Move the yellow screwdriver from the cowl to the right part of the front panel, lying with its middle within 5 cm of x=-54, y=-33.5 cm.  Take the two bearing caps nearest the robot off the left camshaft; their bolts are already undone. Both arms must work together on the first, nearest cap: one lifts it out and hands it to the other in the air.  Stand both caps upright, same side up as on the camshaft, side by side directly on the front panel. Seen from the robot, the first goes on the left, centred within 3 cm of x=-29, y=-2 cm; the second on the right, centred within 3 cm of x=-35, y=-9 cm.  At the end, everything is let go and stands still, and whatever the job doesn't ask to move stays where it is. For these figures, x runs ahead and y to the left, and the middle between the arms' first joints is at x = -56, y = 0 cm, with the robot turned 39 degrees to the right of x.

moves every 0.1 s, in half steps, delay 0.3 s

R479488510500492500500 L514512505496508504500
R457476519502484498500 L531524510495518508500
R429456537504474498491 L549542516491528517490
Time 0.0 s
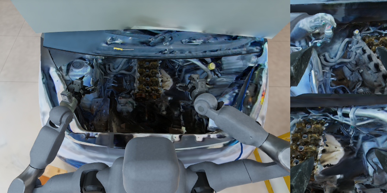C563 R564728387490559580599496515089e636670267 L429724392528530591596498471089e369734245

R407448547502468498491 L562558522485536521490e482352549
R400440553504464496486e443438548 L566568525484540525485e495310573
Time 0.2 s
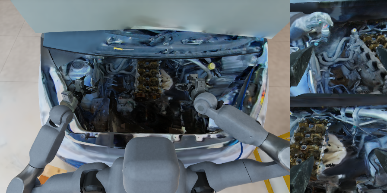C563 R558725390483559579597495524088e634667269 L435727393536533587592502461088e368727247

R396438556504462496491e436438551 L568574527484542525490
R396444558504464496488 L562576526482540527486
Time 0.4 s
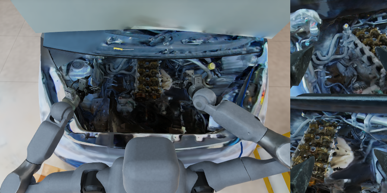C563 R550722393476559577594495533083e631663272 L440731394543538582587505452081e367715252

R394446560504464496492 L564576527482540527490
R390456560502462496488 L568572527484542525487
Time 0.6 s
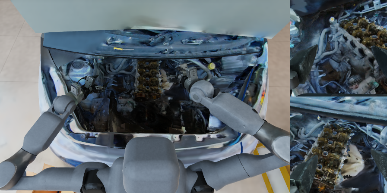C563 R539716398466558574588493546075e625658277 L449738396552546572578510438073e368696261

R388460562504460496491e411464573 L568570529484542525491
R386472562504460496487e399468576 L568568531486542525487
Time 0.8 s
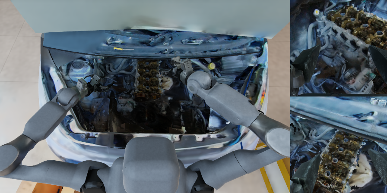C563 R528710403457558569581491558069e619654283 L456745397557556560566513426066e374682273

R388480564504460496491 L571566533486542525491
R387490566502460496487 L571566533486542525487
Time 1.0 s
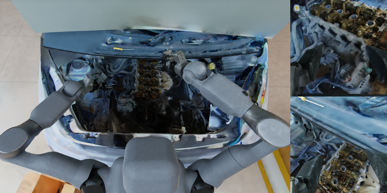C563 R515706409447558562571490570063e610651290 L464752399560564547552513416059e382674286

R383494569502460498491 L573564533486542525490
R385496567504462498488e377534595 L567560533488540523487
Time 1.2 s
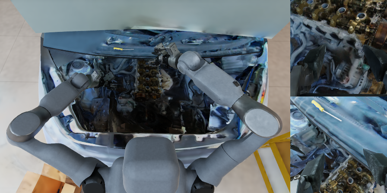C563 R504704414439558554559488580056e601649298 L471759401561572534537512408052e391671300

R390498564504464498492e368550592 L563556534489538521491
R420500552504474496492 L544540529493526515492
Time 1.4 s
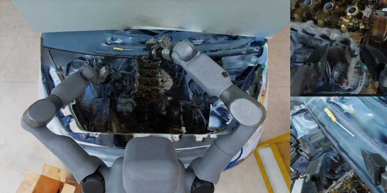C563 R492703420432559544546487588049e590651308 L479766402559579520520509403044e403671312

R443500542502482498495 L532528524495518510500
R474496526502492500500 L511512515498508506500
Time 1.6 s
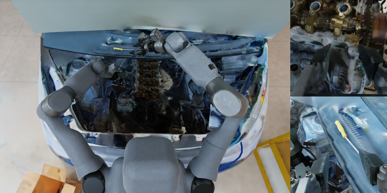C563 R480702425427559534533486594043e578655316 L485772404554584507505506400037e414674322

R493500517 L505504510
R504500506 L498500504
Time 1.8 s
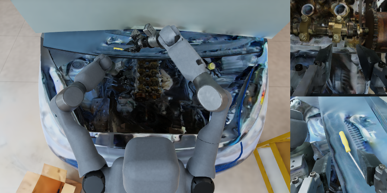C563 R474702428425560529525485596039e569659322 L488775406551586502498503400034e421677327

hold
hold
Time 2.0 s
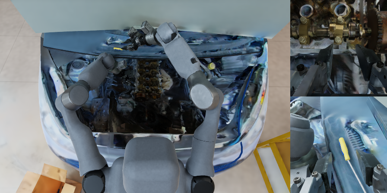C563 R473702430425559529525485596039e567661323 L489775407551586501497503400034e423678328

hold
hold
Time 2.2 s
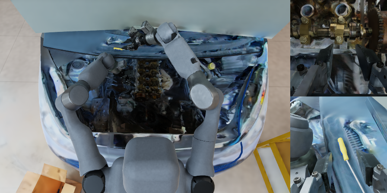C563 R473702430425559529525485596039e567661323 L489775407551586502497504400034e423678328

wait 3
R486518507 L510522505506506500500
R475534514 L521546511512510499500
R467550514 L528560504510510499500
R467552516 L530560500508510499500
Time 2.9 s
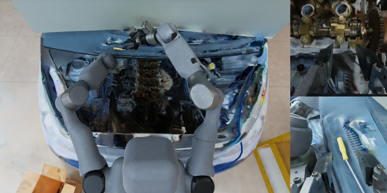C563 R473703431425559530526484595039e566662324 L489776408551586503496506400034e423679329

R477544512 L524548498504506500500
R484534505e507526514 L518536497
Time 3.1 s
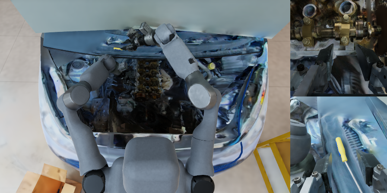C563 R469709433425559530525484595039e563665326 L493784409551586506492511401034e424682331

R492516501500502502461e513516509 L510518499500500500467
R492502497498500504461 L504506500500502500467
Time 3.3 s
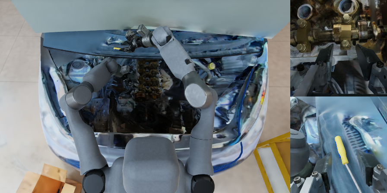C563 R467712434425559530525484595039e563667327 L494788409551586506490512401034e425683332

R496500496498500500472 L502500498500502500477
R498498498500500500484 L502500500500500500485
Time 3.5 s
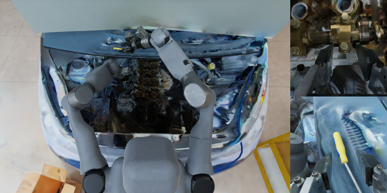C563 R467714434425559530526484595023e563669328 L495790409551586506491512401020e426685332

R498500498500500500484 L504500500500500500485
R498498498500500500484 L504500498500500500485
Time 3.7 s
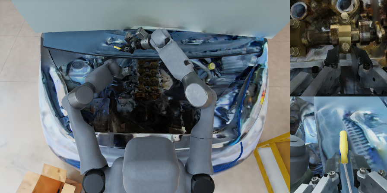C563 R467715434425559530526484595017e564669328 L495790409551586506490512401016e426685332

hold
hold
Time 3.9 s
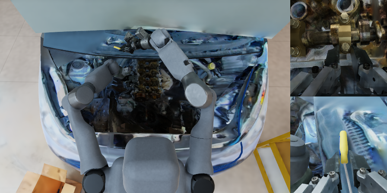C563 R466715434425559530526484595017e564669328 L495790409551586506490512401016e426685332

hold
hold
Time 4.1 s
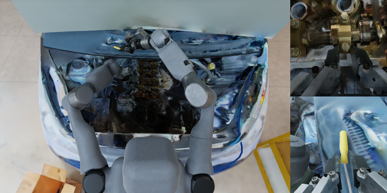C563 R466715434426559530526484595017e564669328 L495790409551586506490512401016e426685332

R504474496 L500492500
R507448491 L500482500
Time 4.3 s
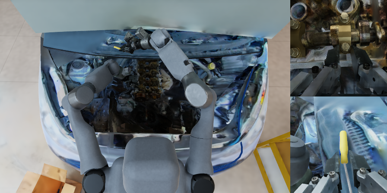C563 R466715434426559530526484595017e564668328 L496790409551586506490512401016e426685332

R546442473 L500468500
R583456452500498502490 L500460500
R614482438 L500450496
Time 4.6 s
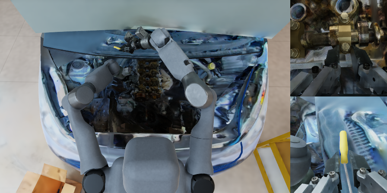C563 R467711433426560530526485595017e565666327 L496789409551586505490512401016e426684332

R619498433498498500490 L499444492
R619510425498496500490e624484439 L501442480498498498490
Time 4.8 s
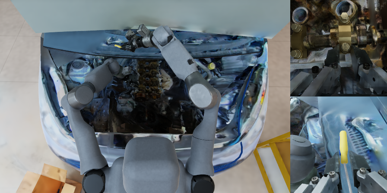C563 R474706428425559529526485595017e572662323 L496785408551586505490512401016e426682331

R619510425e617492433 L502444468498496498490
R612512420496496502490 L503448460498496500490
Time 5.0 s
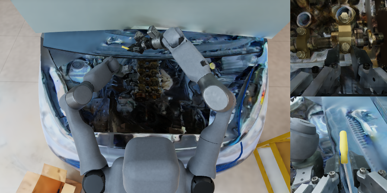C563 R486705422425559529525485596017e584659318 L496780407551586505490512401016e425679330

R608516414 L505450456496496500490
R602526410498496500490 L506456451e467468464
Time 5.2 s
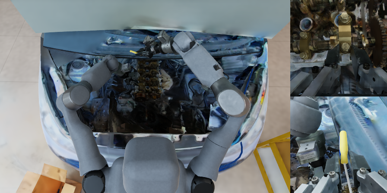C563 R498707415424559528524485596017e595658311 L496775405551586505492511401016e423675327

R593532403 L504460448498496500490e463470463
R583540398496496500490 L510464443498496498490
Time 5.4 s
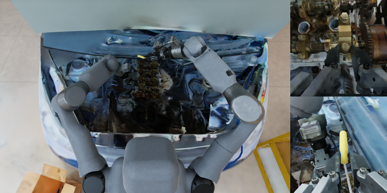C563 R508708407424559526523487596017e606658304 L496770400551586505493509401016e420671324

R576544392496496502490 L512466439498496498490
R568550391496494502490 L509472437496496498490
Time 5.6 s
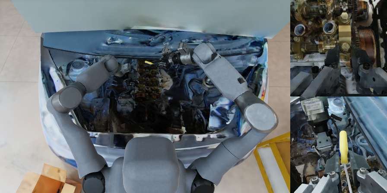C563 R518711397424560525521487597017e615659296 L496766395550586505495509400016e417667320

R562552387496494502490 L509476437
R554554386 L507480437498498500490
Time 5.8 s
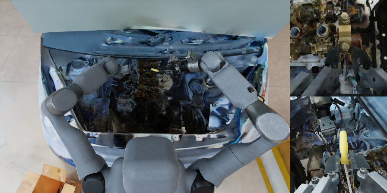C563 R526715387423560523520488597017e624663287 L497763390551586505497508400016e414664316

R552556386498496502490 L507482435498496500490
R550556384496494504490 L507482435496496500490
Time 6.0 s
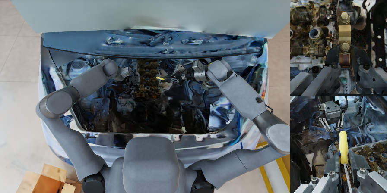C563 R532721376423560521518489598017e631668278 L498761384551586505498506400016e412662313

R548554386496494504490 L507484435
R548552388498496504490e545690408 L507484437498496500490
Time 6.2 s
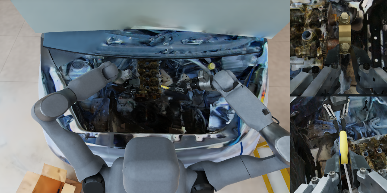C563 R540728363423561519516490598017e640679266 L499758376551586505500505400016e409659308

R544548389498496506490 L509484435
R536542389499494508490 L509484433498498500490
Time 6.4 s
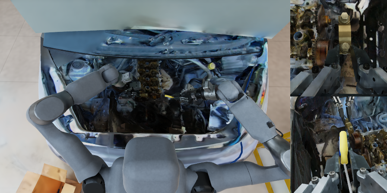C563 R546735351423562517515491599017e645695256 L500757370551586504501504400016e407657304

R532534393501494512490e452706423 L509484435496496500490
R542542395501496508490e457594381 L509484437
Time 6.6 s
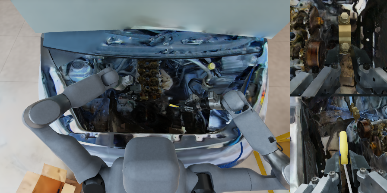C563 R552742340424563514513493599017e645722250 L501755363550586505503503400016e405656301

R552558394 L509482437498498498490
R543570409496500500490 L508482441
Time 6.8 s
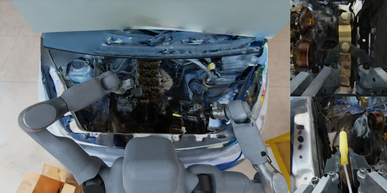C563 R555745329421560513510493599017e642738241 L502754357550586504505502400016e403654297

R536578421e469466376 L508484449498498500490
R520578446e476464412 L507488457
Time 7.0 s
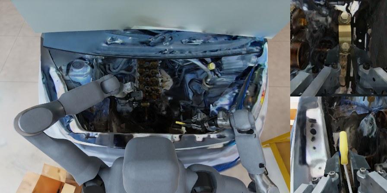C563 R560750320420559512509492599017e638741228 L503752351550586504506501400016e401653294

R510574467 L506490466500498500490
R503554482 L504492476e508478473
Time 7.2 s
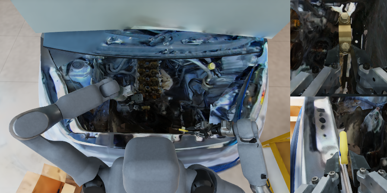C563 R563758313420559512509492599017e635738217 L503751346550586503506500400016e400653291

R499534490e505462486 L505492482e514474477
R500516498498498500520e510462495 L497496492
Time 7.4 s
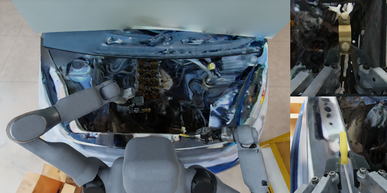C563 R564763311421560512509493599017e634737213 L504751344550587503507500400016e400652289

R502510494496498498520
R502504498498500500518
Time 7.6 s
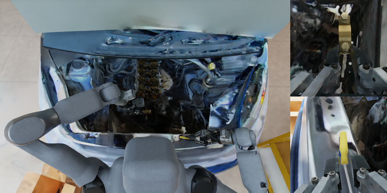C563 R563766311420559512509493599017e634733211 L504750341550586504507500400016e401649287

R500502498500500500507
hold
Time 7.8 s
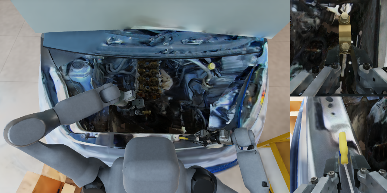C563 R563767310420560511509494599029e634732211 L504750341550587504507500400016e401649286

hold
hold
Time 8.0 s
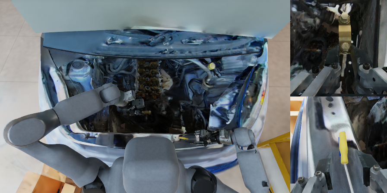C563 R564767310420560511509494599035e634732211 L504750341550587504507500400016e401649286

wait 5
R502478502
R504456504
R480440528500496498500e534456548
R453436550500492496500e552436586
